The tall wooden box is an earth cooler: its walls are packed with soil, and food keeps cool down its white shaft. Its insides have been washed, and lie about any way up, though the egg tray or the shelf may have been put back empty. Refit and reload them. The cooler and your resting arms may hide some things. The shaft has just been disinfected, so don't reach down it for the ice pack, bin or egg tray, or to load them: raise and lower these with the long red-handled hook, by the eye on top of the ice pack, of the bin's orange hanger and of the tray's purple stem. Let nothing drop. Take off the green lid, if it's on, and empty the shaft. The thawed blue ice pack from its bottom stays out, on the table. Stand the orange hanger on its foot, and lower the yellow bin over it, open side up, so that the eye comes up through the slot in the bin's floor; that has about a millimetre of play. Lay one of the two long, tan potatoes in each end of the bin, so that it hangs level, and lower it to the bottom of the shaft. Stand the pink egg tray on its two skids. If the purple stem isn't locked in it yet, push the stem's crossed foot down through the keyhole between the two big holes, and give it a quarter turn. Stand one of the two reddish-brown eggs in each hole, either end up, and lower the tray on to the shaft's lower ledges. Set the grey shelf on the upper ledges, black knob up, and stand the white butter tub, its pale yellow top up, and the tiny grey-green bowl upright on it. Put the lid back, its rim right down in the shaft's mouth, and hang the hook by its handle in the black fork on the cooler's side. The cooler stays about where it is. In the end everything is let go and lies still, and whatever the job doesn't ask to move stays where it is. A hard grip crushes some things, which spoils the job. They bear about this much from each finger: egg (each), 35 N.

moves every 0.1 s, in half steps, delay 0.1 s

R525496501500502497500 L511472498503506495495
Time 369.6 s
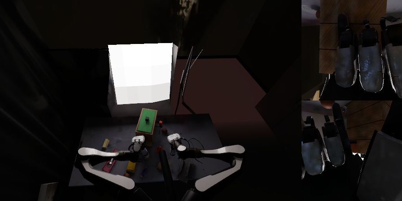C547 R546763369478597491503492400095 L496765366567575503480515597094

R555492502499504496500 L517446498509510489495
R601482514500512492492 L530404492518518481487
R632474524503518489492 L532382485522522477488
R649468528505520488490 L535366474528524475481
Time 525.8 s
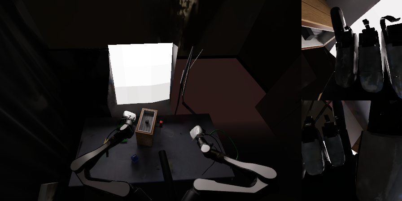C547 R598744381534592520531509405065 L461732393516598507497493600057

L375586424496462496506
L371586428495462497505
L365584428493462501505
L369582429493464501505
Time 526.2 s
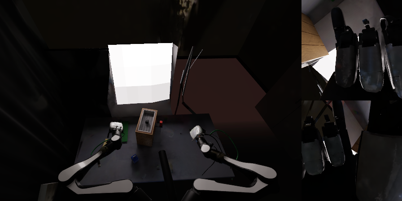C547 R598744381534592520531509405065 L440748382521597513471494595059

L372580429491466502500
L372582429490466504500
L373586431491466505500
L378586433491468505500
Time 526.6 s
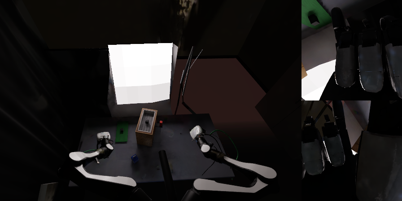C547 R598744381534592520531509405065 L419763370523596517448497585059

L386584436490470504500
L409568450491476502500
L433552464496482501500
L466528480499492501500
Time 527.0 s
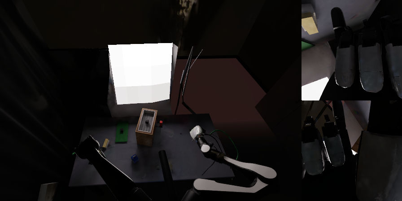C547 R598744381534592520531509405065 L400777360520596518432500573059

L485512489
L497504497
hold
hold
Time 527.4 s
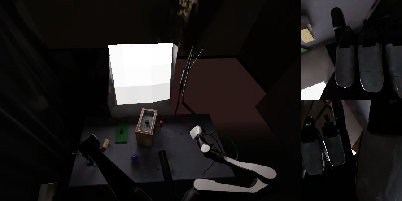C547 R598744381534592520531509405065 L397779358519596518431500572059

hold
L503522506
L507544510500504500500
L511556509
L511556503500500497500
L508536500
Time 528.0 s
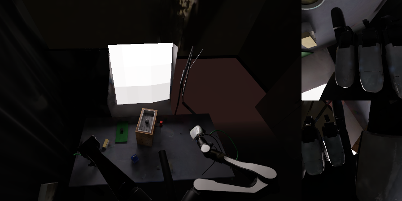C547 R598744381534592520531509405065 L397786360519596518432499574059

L504516499
L501504499500500500460
L499498501500500500460
L499498501500500500460
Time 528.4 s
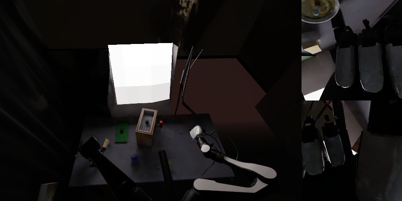C547 R598744381534592520531509405065 L399789360520596518432500573046

L499498501500498500464
L499498501500498500465
L500500500500500500465
L503470500
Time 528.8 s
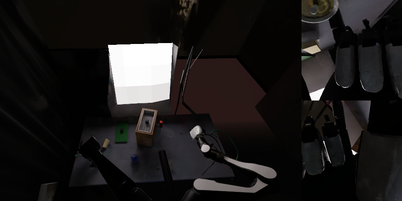C547 R598744381534592520531509405065 L398789360520596518431500573039

L507440496
L538408512500502500490
L565392528500506500490
L591386545504506496490
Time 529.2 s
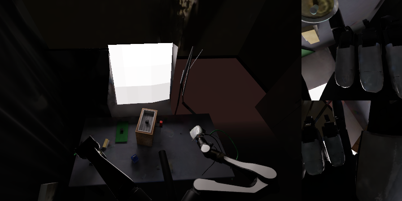C547 R598744381534592520531509405065 L402779360518597515433501574039

L601388546506504495490
L609390550510506491490
L615392550510506491490
L627398558508506490490
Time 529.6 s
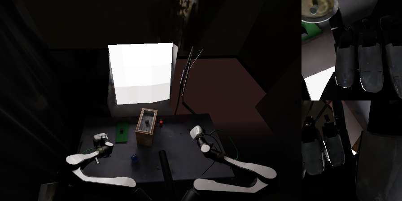C547 R598744381534592520531509405065 L418759368517598513437501578039

L639400568508506490490
L655404576505510490490
L660408579505514490490
L662424572505516493490
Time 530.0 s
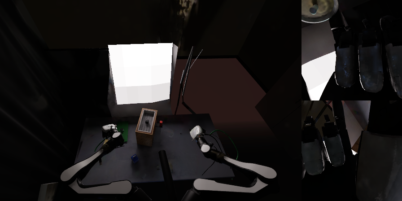C547 R598744381534592520531509405065 L439742378520597515438501579039

L654438563503514500490
L657456561501514501490
L665468564500518500490
L662476564500518500490
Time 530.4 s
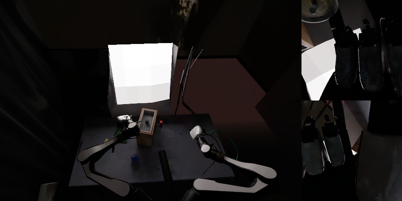C547 R598744381534592520531509405065 L464732390522596515443500582039

L657478564500516500490
L619502552500512500490
L584524540501508501490
L544528519
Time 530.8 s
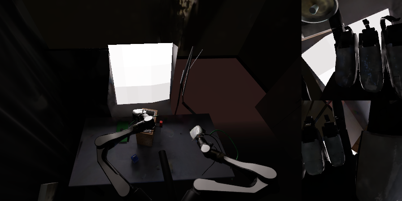C547 R598744381534592520531509405065 L489730401524596514450500587039

L521520508
L511508503
L504502502
hold
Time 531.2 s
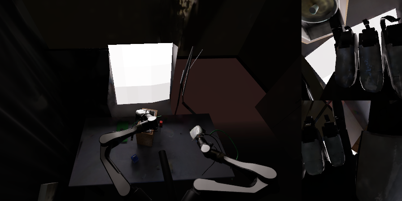C547 R598744381534592520531509405065 L492733403523596513450500587039

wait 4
L505506503
L510510508500502503490
L507512507
L507508507
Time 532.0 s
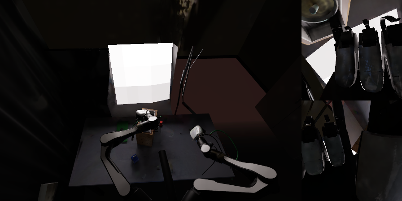C547 R598744381534592520531509405064 L493734403522597513451500587039

L503512503
L500516503
L499530501
L499540501
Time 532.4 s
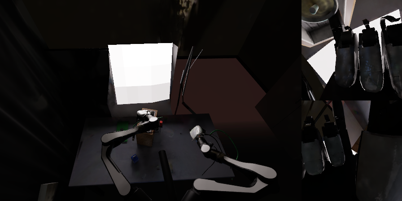C547 R598744381534592520531509405064 L493737404522597513451499587039

L499544499
L499540499
L499520501
L499506501
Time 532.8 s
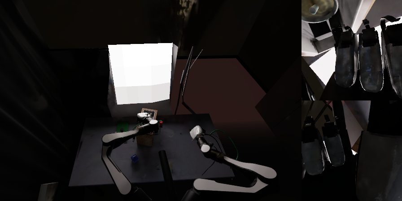C547 R598744381534592520531509405064 L493744403522597513451500587039

hold
hold
L501500501500500500521
L499500501500500500521
L499472499500500500517
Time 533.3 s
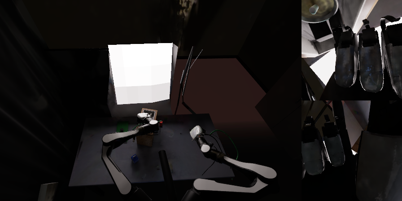C547 R598744381534592520531509405064 L493745404522597513451500587041

L497442497500500500511
L479422503501496501508
L454420506500494503507
L409454504494492508507
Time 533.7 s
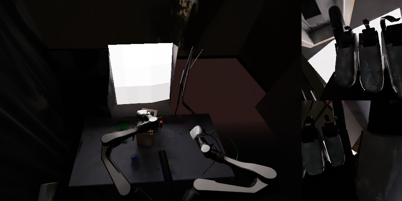C547 R598744381534592520531509405064 L492735404520597512452499588049

L377486500492492512507
L352514491488488514508
L344522482485484513507
L348546475485476508507
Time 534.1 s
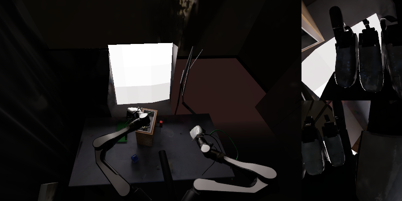C547 R598744381534592520531509405064 L470731404511599506448500586052

L360566473487470501507
L376592466490462495506
L390604464495456491506
L402612459498454491505
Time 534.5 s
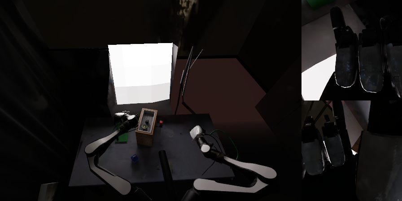C547 R598744381534592520531509405064 L447746399511599502432506573054

L406612458503452495505
L398602455507452499505
L391594453508452500505
L381574451511454506505
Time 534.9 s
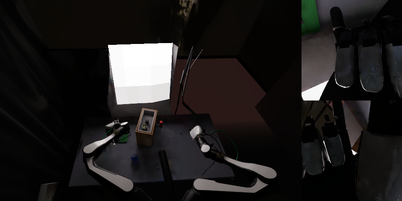C547 R598744381534592520531509405064 L431767392516598512413509548055

L375560454514454509500
L399538462511466509500
L419520473508476509500
L458508486505488506500
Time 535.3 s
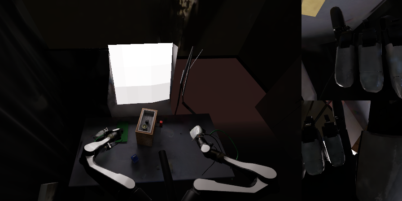C547 R598744381534592520531509405064 L412778384508597524403502523055

L483502493
L499500499
hold
hold
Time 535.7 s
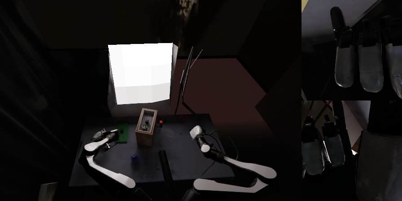C547 R598744381534592520531509405064 L408779383505597526402500519055

L504524504
L508550506499500499500
L510558508
L511556506
L507532505
